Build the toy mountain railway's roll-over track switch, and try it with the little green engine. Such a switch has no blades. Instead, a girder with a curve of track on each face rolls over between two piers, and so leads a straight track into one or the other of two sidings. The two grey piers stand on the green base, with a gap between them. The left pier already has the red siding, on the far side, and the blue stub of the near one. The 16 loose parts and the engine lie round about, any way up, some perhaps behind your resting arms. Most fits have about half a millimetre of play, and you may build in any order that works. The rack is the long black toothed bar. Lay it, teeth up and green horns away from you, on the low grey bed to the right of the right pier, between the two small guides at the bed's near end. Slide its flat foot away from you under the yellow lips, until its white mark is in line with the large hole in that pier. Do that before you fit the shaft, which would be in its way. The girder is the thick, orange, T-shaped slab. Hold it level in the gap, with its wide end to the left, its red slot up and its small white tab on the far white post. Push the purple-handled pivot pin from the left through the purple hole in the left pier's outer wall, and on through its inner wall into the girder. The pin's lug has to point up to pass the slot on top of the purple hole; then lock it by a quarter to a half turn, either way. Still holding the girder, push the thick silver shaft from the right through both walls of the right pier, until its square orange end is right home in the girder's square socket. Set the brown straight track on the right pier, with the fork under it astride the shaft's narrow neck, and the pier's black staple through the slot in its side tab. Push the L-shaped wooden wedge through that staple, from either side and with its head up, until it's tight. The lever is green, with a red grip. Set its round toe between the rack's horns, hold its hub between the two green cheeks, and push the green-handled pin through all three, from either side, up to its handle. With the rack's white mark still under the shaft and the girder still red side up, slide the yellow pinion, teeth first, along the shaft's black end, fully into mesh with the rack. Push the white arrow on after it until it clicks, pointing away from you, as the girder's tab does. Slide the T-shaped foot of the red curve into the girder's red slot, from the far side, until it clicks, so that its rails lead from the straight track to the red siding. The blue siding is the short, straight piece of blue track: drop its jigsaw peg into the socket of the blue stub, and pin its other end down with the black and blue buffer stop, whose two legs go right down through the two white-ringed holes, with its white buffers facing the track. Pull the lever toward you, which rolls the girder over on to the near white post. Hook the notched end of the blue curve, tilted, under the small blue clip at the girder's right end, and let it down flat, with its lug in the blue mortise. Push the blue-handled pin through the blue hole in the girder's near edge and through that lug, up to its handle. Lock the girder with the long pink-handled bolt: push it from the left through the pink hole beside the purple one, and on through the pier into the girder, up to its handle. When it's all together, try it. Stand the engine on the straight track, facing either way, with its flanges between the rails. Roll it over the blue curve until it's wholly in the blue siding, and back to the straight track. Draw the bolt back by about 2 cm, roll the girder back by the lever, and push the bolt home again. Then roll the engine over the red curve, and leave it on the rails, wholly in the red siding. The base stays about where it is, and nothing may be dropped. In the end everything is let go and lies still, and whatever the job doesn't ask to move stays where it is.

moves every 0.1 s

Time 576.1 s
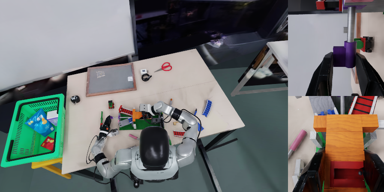C559 R486752360426568499498500600044e555715333 L437757361524500597497600501027e445745279

R502502501501500498490
R501502501
R501502501500501497490
R500501501500501496490
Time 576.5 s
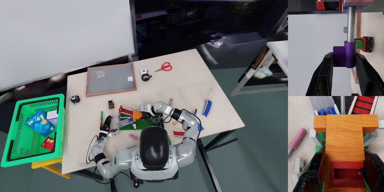C559 R487753360428569499498500600044e555715333 L437757361524500597497600501027e445745279

R500502501500500496490
R500502501500500497490
R500503501
R500502501
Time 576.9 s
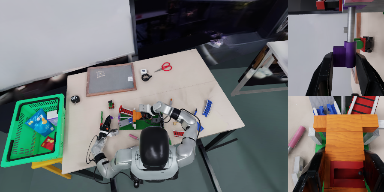C559 R486754360430571499498500600044e554715334 L437757361524500597497600501027e445745279

R499501501
R499502501
R499504501
R499505501
